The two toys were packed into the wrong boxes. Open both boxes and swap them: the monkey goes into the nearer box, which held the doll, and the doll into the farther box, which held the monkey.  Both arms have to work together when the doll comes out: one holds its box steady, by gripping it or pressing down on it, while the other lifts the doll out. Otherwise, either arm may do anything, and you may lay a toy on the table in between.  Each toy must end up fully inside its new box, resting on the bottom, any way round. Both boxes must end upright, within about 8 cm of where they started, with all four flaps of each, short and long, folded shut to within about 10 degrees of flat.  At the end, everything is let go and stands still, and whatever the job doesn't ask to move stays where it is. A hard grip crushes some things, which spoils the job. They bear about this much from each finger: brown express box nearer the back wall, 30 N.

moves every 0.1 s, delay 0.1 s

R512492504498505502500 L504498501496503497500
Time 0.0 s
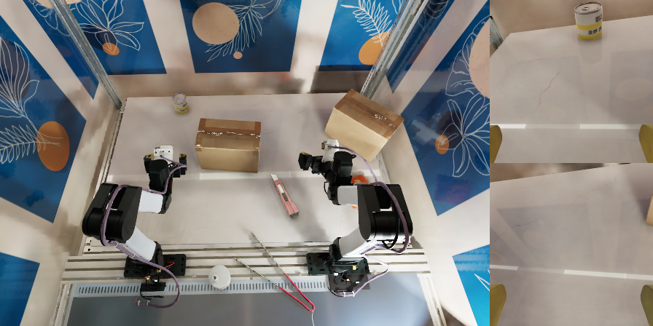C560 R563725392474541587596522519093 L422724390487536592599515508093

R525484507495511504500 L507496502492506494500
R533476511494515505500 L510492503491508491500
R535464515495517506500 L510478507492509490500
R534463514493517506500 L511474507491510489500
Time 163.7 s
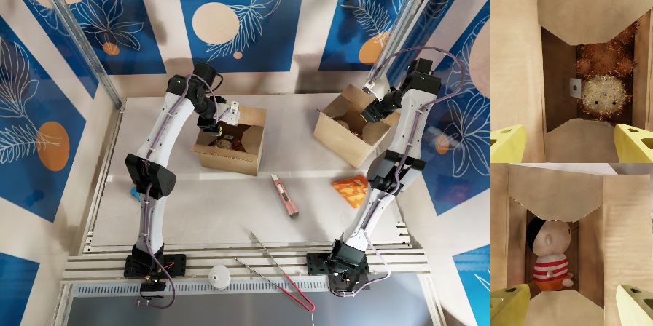C560 R606686414475585547570482570059 L478689401535591522479530407059

R501508499 L502504502
R500507499 L502504502
R501503500 L502504502
R501502500 L501504502
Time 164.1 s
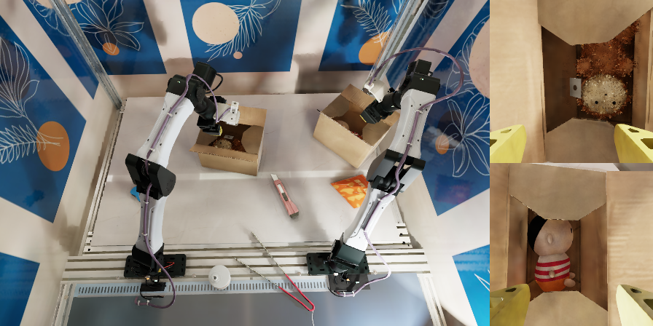C560 R606688414474585545570484570059 L478689401535591522479530407059

L502504502
L501504502
L501504502
L501505502
L501504501
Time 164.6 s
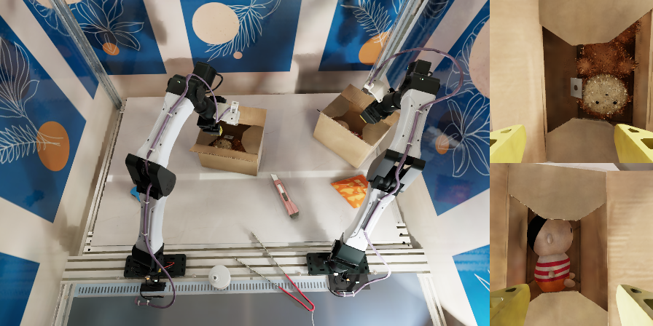C560 R606688414474585545570484570059 L478689401535591522479530407059

L501503501
hold
hold
hold
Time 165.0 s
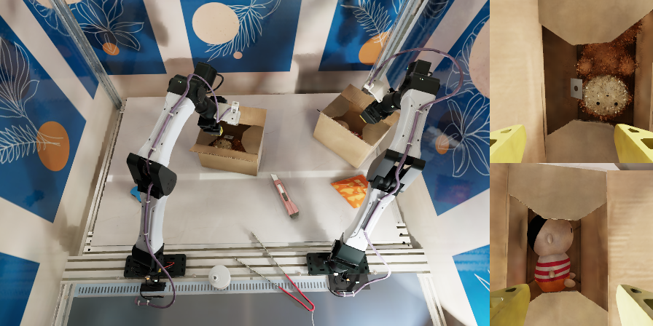C560 R606688414474585545570484570059 L479690401534591522479530407059

hold
R503508513502500500515 L500504484496499504520
R507515526505499501515 L499507469493498507520
R510522537508498502508 L498511455490497511510
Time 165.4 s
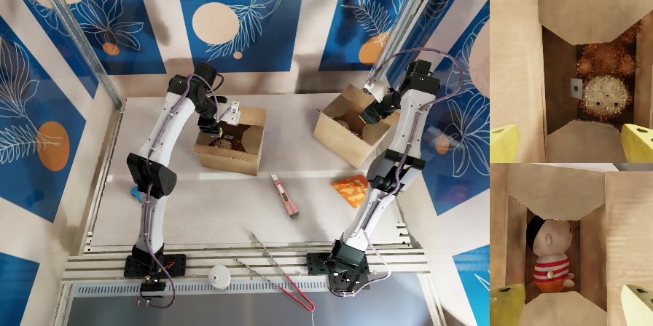C560 R606688415475585546570483570070 L478691401534592520479528406074

R509525537507498502500 L497503456492497510500
R510527541508498502516 L501489460500497508514
R511523543510498501516 L500486463504496506514
R514522548513498501508 L502489464507496507507
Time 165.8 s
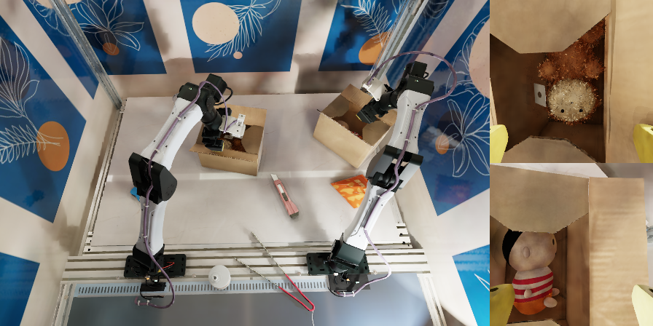C560 R608694424473582551569479570085 L480697390524596511478517404088

R511519541511498501500 L504488474508496504500
R516525535509498500500 L503497486509496502500
R521530531508498498500 L499506495510496500500
R526536529508498497500 L497514497510497500500
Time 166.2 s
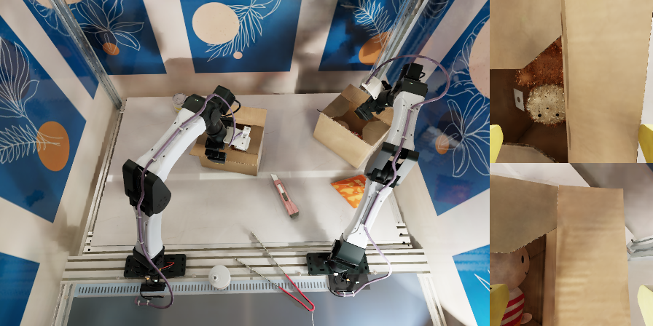C560 R611700434472577557568473569089 L482699381519597514477518404092

R522531523506498497500 L499506500510498499500
R512536514501499502500 L499499506510498498500
R502542505496500506500 L497501509507499499500
R492532495493499508500 L496504509504499501500
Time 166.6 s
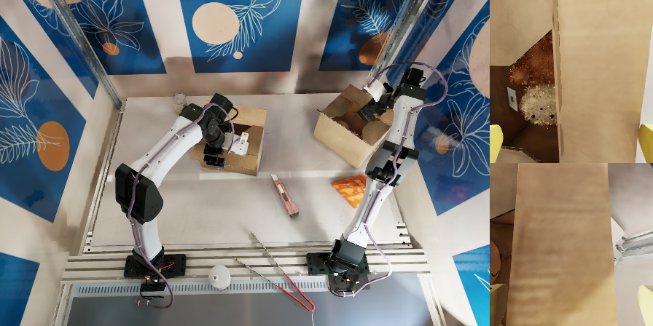C560 R616707438473575561568470567089 L481701380521596518479523405092

R485523487491499509500 L496507509501500503500
R482517481489499509500 L497506512499500502500
R479512479488499509500 L499506515
R483490485494499506500 L498500514494501503493
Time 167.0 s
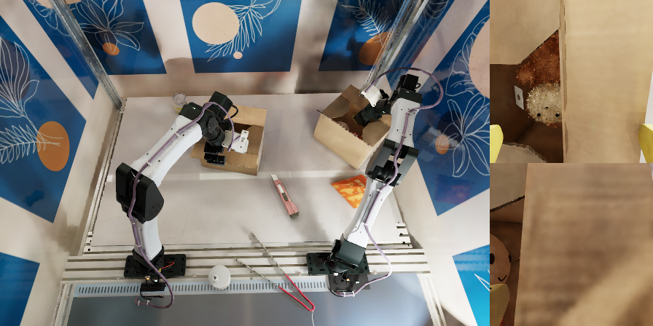C560 R614714436468576556570479569089 L481700383522596520480524405092

R485478488498499504500 L497493509491502503493
R484474488498499503500 L486489510491502503484
R483472488499499502500 L473491506490502503487
R479476485497498504500 L462495503491503503483
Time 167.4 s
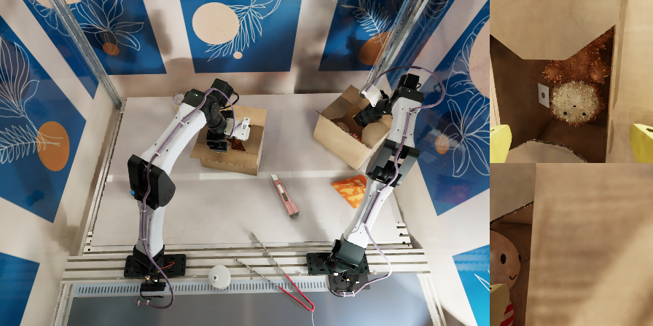C560 R613711434467577554571482569089 L481697393522596519482523405077

R476480482495498505500 L459499503493503503487
R475478480494498506496 L469510507493504502483
R474476479495498506500 L482517514494505501483
R479478473493499507482 L496528515494506501483
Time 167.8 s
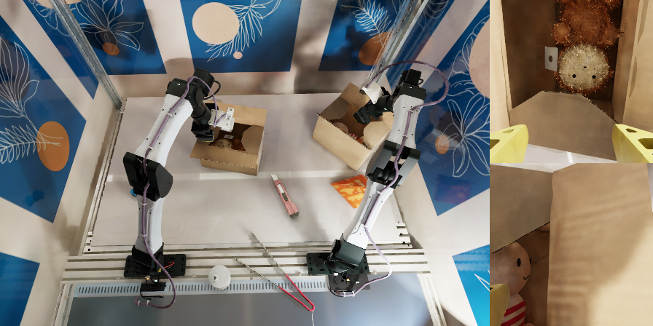C560 R610705431466577554570483569087 L469696400520596518484521404053

R484480468492500507482 L502536510492505501487
R483492466488500512482 L503534498490505502493
R482504467484501516482 L501527492489504501500
R482516477486500514482 L500518491491503501500
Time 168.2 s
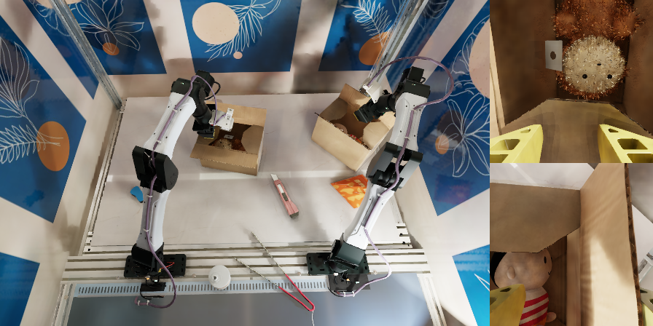C560 R605699425461578550571490570061 L468705405520597512481516403036

R485523485490500511482 L499518491491503502500
R489527489493500508486 L501503493497502502500
R489531488492500508492 L502488496503502501500
R491536486489500508500 L504475498508501501500
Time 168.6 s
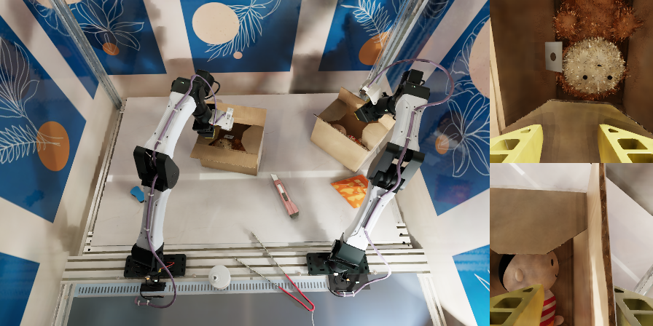C560 R603699423458575551571492570039 L468705405520597511481515403036

R491538486487500508500 L503472499509501500500
R490539482486500508500 L502472499509501501500
R489541479485500508500 L502474498509501500500
R489532480484500508500 L502474497508501500500
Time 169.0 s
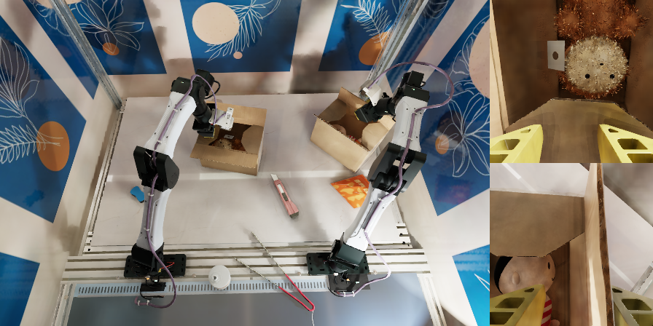C560 R603699424458573554571489570038 L468705405520597512481516403036

R488526481483500508500 L502475496507501500500
R488520481482500508500 L501478494506501500500
R488517483483500508500 L501480494505501501500
R490513487486500507500 L501482494505500500500
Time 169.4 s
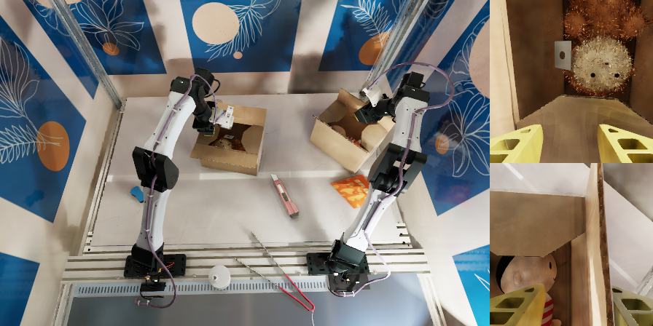C560 R602699422457574552571492570037 L469702406520597516481520404036

R491510491489500505500 L500488496
R492508493491499504500 L499497498
R492506496492499504500 L499504501
R493505498493499503500 L499507501
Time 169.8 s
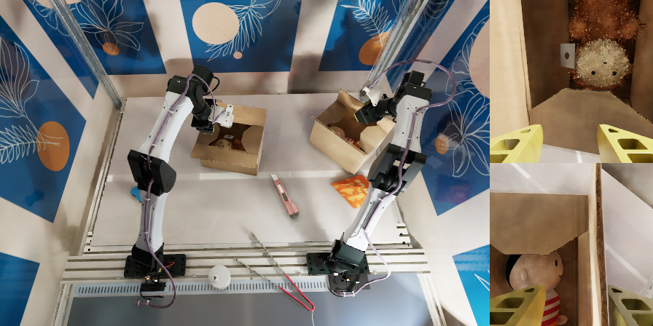C560 R601697420456575549571497570037 L469697404521596520480525405036

R493506498494499503500 L500506501
R492509498494499503500 L500503501
R492511498494499503500
R492511498494499503500
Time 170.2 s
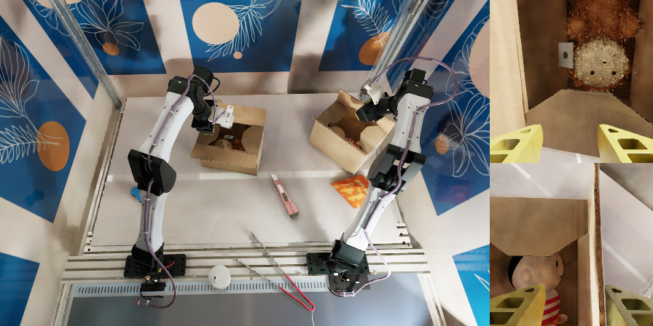C560 R602696420456575549571497570037 L469698404520596520480524405036

R492511498494499503500
R492511498494499503500
R493511498494499503500
R495510497495499502500
R498507497496500502500
